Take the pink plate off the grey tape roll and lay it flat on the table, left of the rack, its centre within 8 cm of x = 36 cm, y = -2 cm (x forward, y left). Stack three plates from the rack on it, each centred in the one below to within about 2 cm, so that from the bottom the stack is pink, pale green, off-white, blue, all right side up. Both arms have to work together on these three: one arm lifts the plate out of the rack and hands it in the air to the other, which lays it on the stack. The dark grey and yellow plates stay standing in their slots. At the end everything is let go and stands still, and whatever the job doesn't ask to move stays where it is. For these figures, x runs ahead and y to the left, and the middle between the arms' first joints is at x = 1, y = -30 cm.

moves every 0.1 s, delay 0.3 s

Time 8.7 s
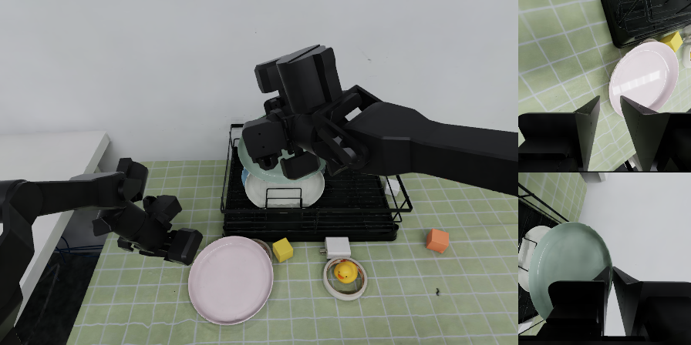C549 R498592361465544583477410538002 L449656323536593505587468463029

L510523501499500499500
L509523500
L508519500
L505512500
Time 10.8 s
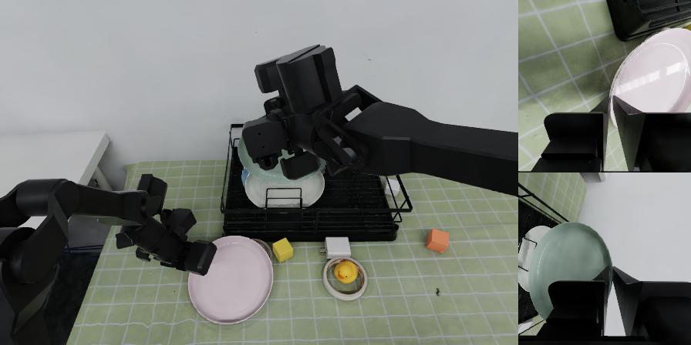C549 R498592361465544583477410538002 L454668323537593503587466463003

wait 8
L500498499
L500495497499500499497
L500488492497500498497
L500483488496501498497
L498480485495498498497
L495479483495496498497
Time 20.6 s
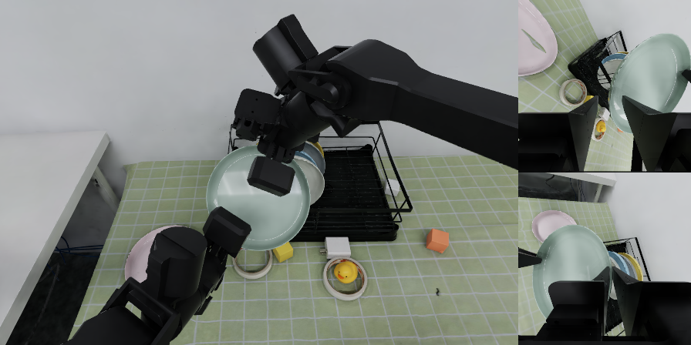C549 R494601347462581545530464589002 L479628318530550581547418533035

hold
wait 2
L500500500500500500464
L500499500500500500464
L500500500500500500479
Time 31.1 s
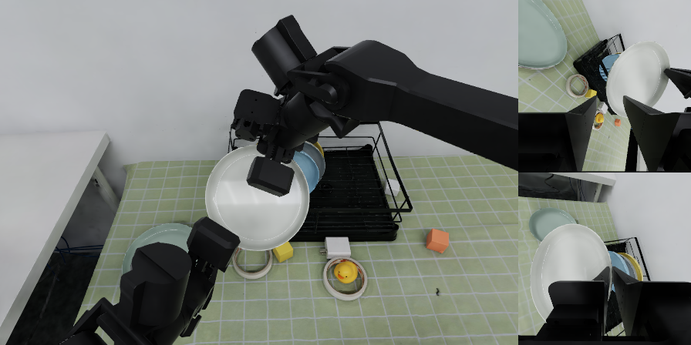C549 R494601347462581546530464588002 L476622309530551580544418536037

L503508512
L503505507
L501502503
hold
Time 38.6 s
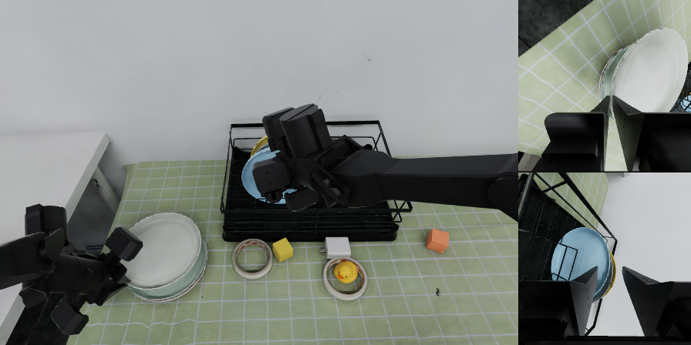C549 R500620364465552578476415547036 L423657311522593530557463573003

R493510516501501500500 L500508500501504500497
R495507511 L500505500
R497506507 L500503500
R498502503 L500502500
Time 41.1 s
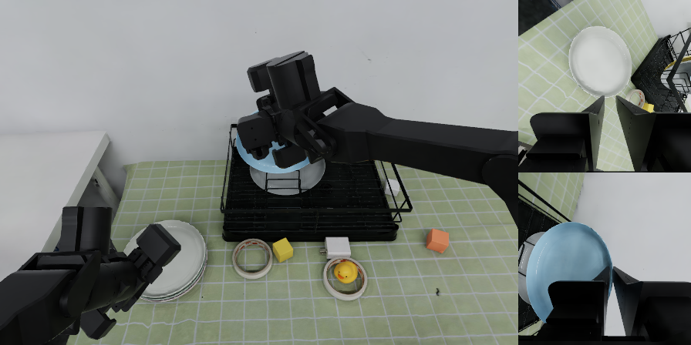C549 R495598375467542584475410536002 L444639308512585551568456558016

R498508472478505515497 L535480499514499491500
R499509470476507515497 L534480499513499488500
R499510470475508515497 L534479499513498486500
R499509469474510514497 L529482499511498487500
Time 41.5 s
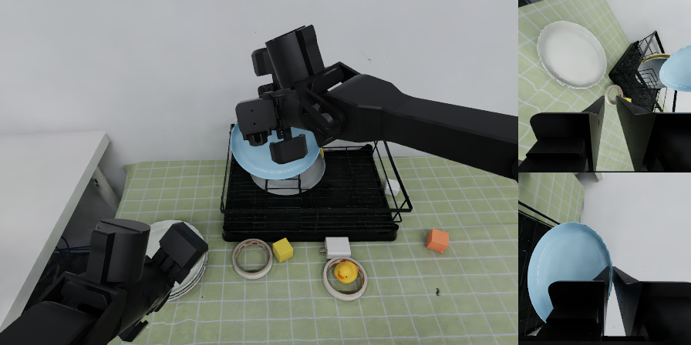C549 R495594369465553577488415552002 L458631307517573566564441549016

R499508469474511513497 L526484499509498488500
R499508472477511510497 L516490500505499491500
R499506475479511509497 L510494500503499494500
R499504483485508506497 L504499500
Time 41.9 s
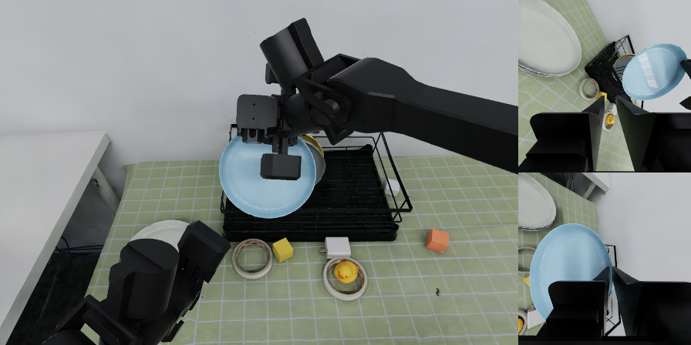C549 R495599357462570561512439578002 L471623307527557578551423539016

R500503490491505503497
R499501496497502502497
hold
hold
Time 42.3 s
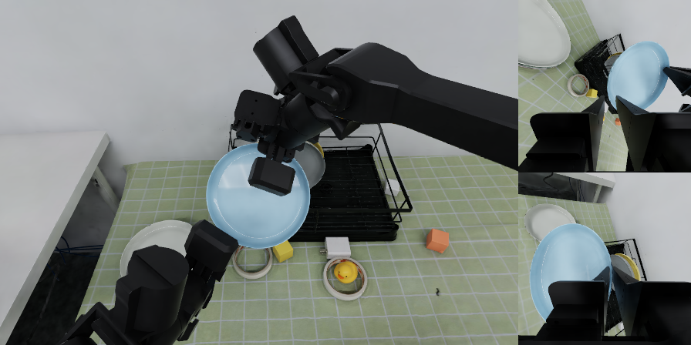C549 R494601347462580547528462588002 L475620307530551580545418536016

R500498500
R500498500
hold
hold
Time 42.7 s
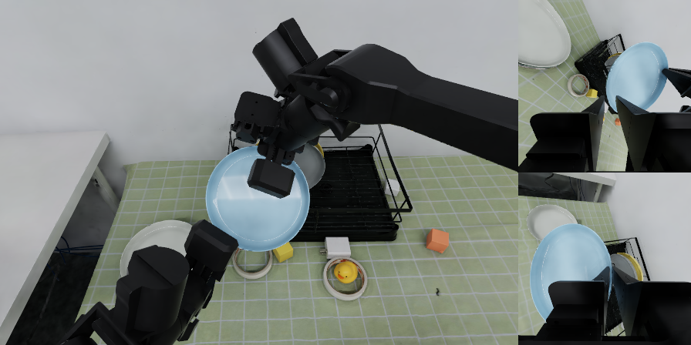C549 R494601347462580546530463588002 L475620307530551580544418536016

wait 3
L501502504500500500519
L502505508500501501519
L504510516501501501508
L506512522
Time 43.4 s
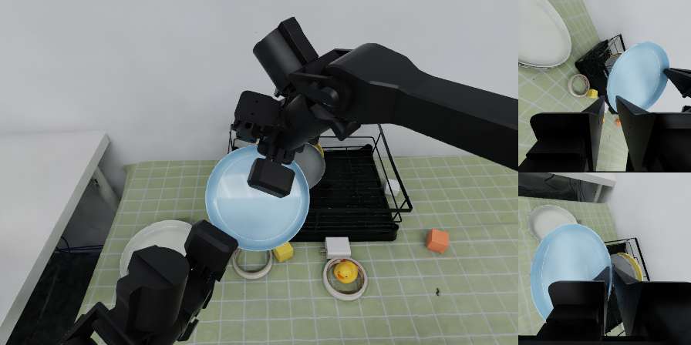C549 R494601347462580546530463588002 L475621307530552580545418536022

L506512521
L505510517500501501500
L503507511
L502504507
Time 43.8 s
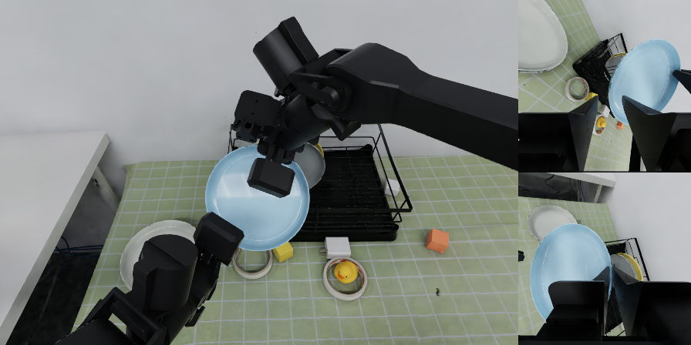C549 R494601347462580546530463588002 L476625314530551580546418535035

L501502504
hold
hold
hold
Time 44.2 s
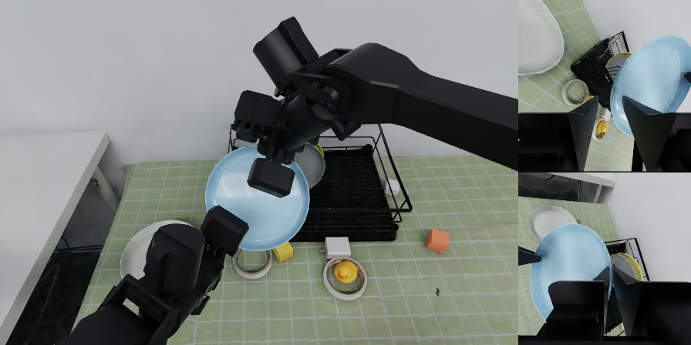C549 R494601347462580546530463588002 L477628318530552580547419535035

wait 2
L501500500501500500464
L500500500501500500464
L500500499500500500479
hold
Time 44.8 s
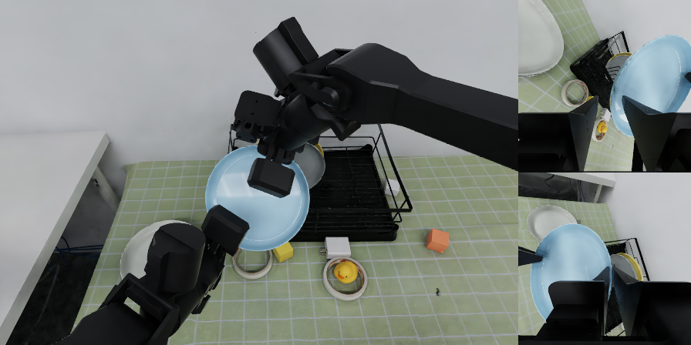C549 R494601347462580546530463588002 L478628318530552580547419535028

hold
hold
hold
hold
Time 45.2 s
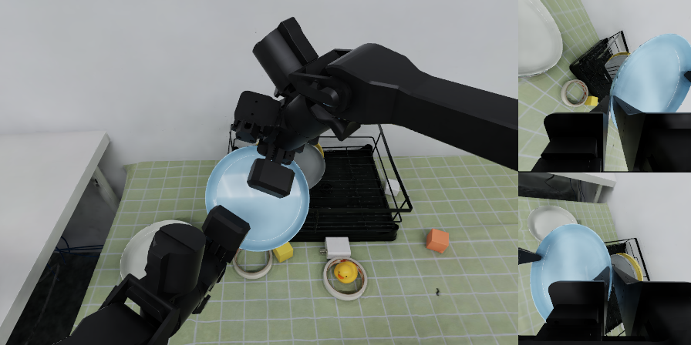C549 R494601347462580546530463588002 L478628318530551580547419534003

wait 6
R501500500499500500534
R500499500500500499534
R500499500500501500527
R500503500500500499505
hold
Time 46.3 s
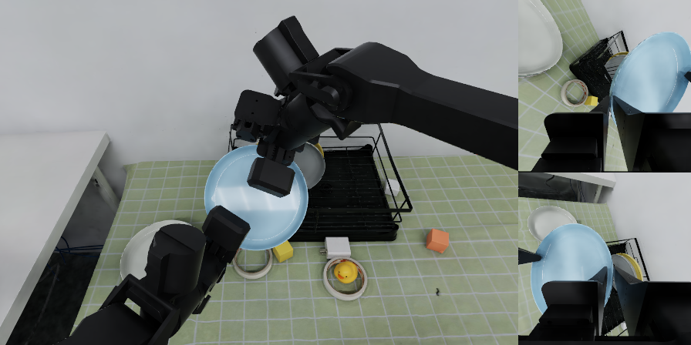C549 R494600347462580546530463588020 L478628318530552580547419535003

hold
hold
hold
R501497498
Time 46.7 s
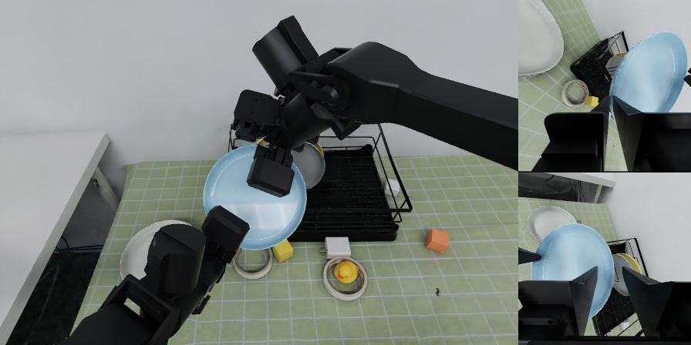C549 R494601347462580546530463588036 L478628318530552580547419535003

R503495497
R506489493 L491501499497501504497
R509483490 L482501498494501508497
R515485488 L462502496487501514497
R521488489 L447503494481501517497
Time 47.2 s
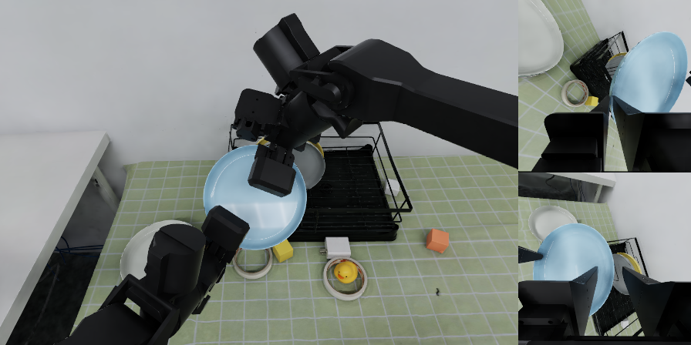C549 R495599346462580546530463588036 L477628318529552580547419535003

R531495489 L438502493477501515497
R539498488 L437502492476501511497
R537501489 L437509492476499504497
R532500491 L437517491476498499497
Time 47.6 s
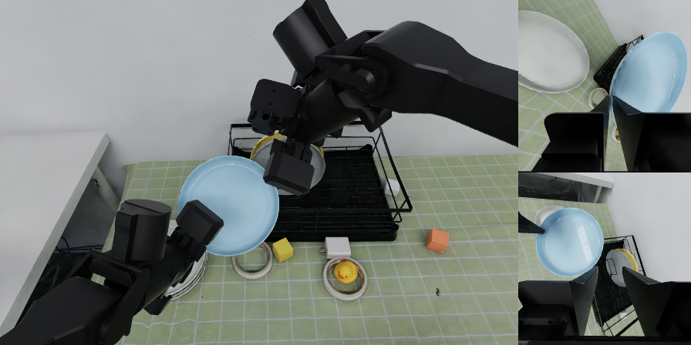C549 R502594342462580546530463588036 L461629316519572567561438549003

R520499494 L443531492480497494497
R513499496 L448543493483497492497
R506499498 L467546496490498493497
R502499499 L483541498496499496497
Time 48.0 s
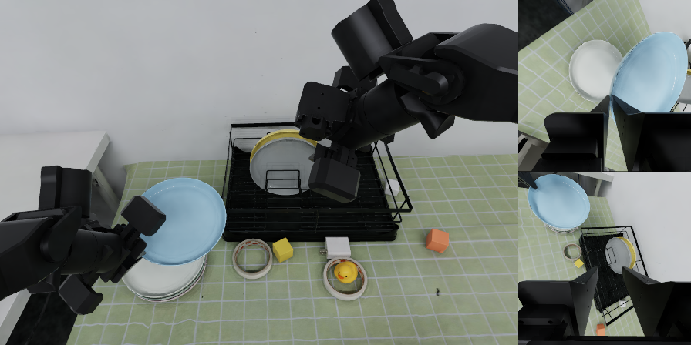C549 R516593338462580546530463588036 L435634313515590540562459567003

L496529499
L499519499
L500508500
L500503500
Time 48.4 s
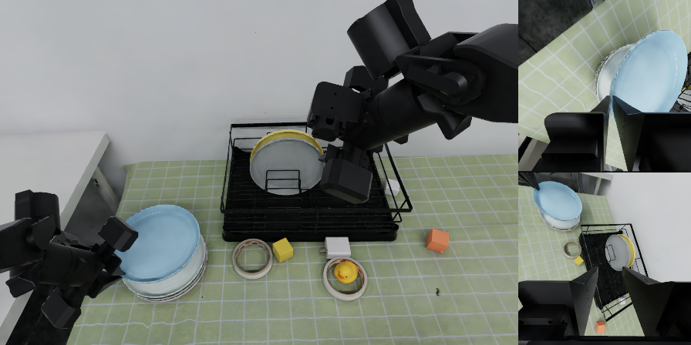C549 R518593337462580546530463588036 L423650312521593530557463574003

hold
hold
hold
L500503499
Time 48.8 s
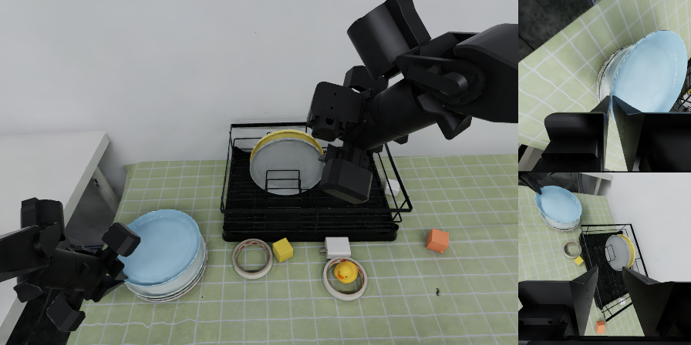C549 R518593337462580546530463588036 L423653312521593530557463574003

L500505499500502500497
L501508499501503500497
L501511498501504500497
L500510498501503500497
L500508499501503500497
L501505499
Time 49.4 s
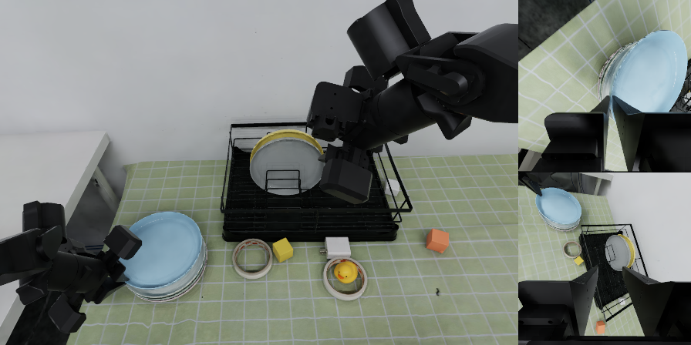C549 R518593337462580546530463588036 L423656311522593530559463572003

L501504499
L500502499
hold
hold
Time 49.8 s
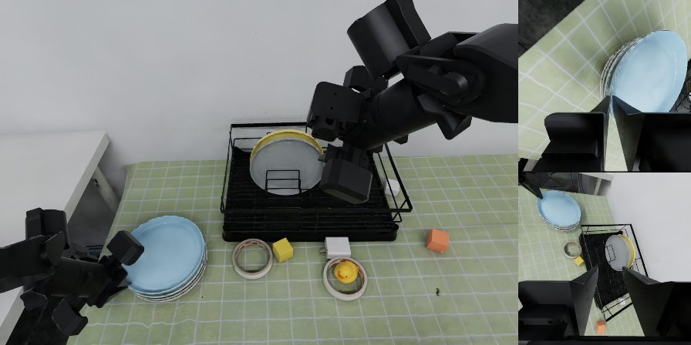C549 R518593337462580546530463588036 L423659311523593530561462570003

hold
hold
L500498499500501500523
L499496499500501500523
L498491498501500500519
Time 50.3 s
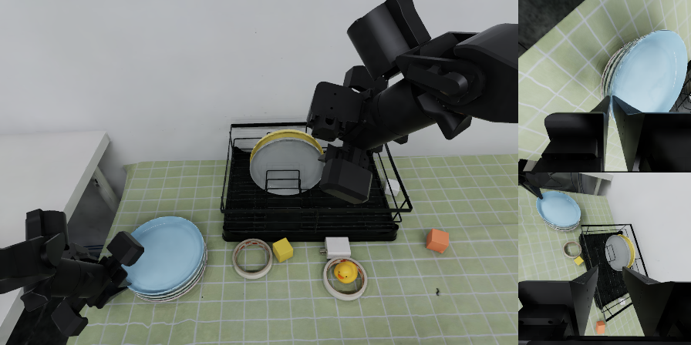C549 R518593337462580546530463588036 L423659311523593530561462570003

L497487496
L496482494
L494478493
L496471491
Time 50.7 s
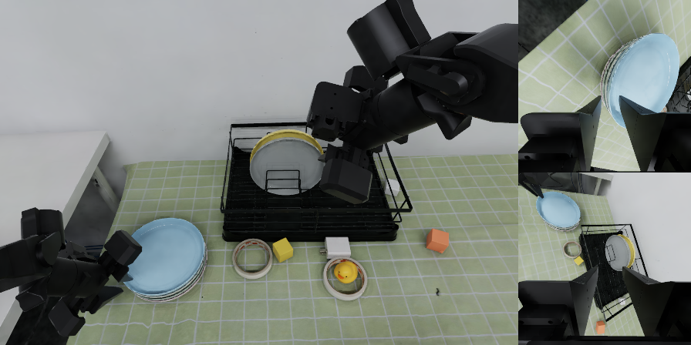C549 R518593337462580546530463588036 L423657310524592530561462569026

L497467490
L499466490
L499468491
L500477494
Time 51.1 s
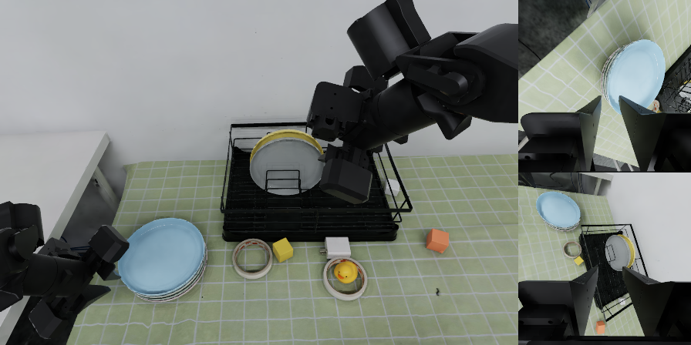C549 R518593337462580546530463588036 L421647307524592531561461569025

L500485496
L500493498
L500497500
hold
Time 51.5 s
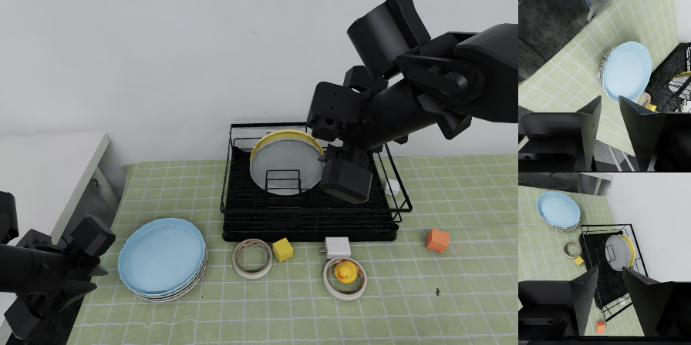C549 R518593337462580546530463588036 L421636304524592531561461569025

hold
hold
hold
hold
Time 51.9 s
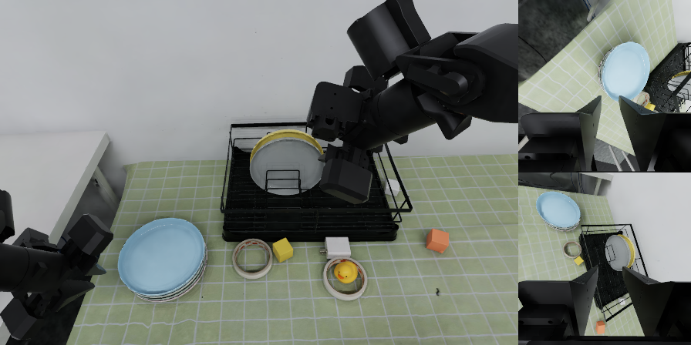C549 R518593337462580546530463588036 L421635304524592531561461569025

hold
hold
hold
hold
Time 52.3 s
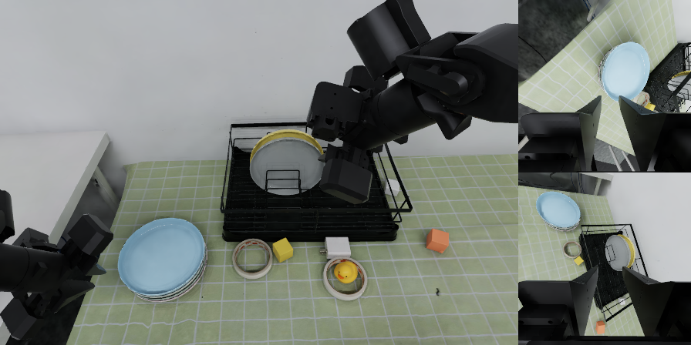C549 R518593337462580546530463588036 L421635304524592531561461569025

hold
hold
hold
hold
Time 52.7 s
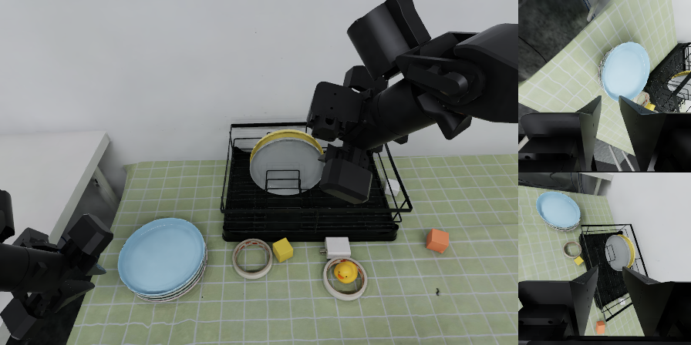C549 R518593337462580546530463588036 L421635304524592531561461569025

hold
hold
hold
hold
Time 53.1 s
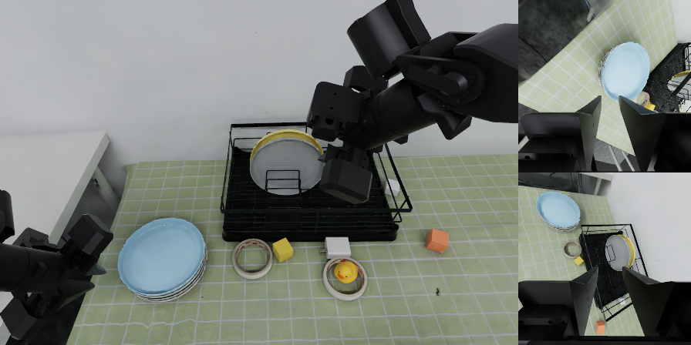C549 R518593337462580546530463588036 L421634304524592531561461569025

done
